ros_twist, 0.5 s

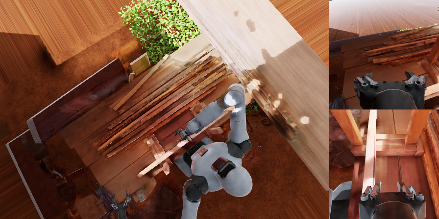R 273 58 123, 4 49 -87, 99 -12 -3, 44. L 274 627 277, 75 -31 -59, -38 -92 0, 90. Camera 377 91 1531, 10 -9 -99, -67 -74 -1

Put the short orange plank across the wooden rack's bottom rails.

right_twist: {linear: {x: 0.336, y: -0.123, z: -0.015}, angular: {x: 0.03, y: -0.04, z: 0.02}}
right_gripper: {position: 0.046}
left_twist: {linear: {x: 0.000, y: 0.000, z: 0.000}, angular: {x: 0.00, y: 0.00, z: 0.00}}
left_gripper: {position: 0.090}
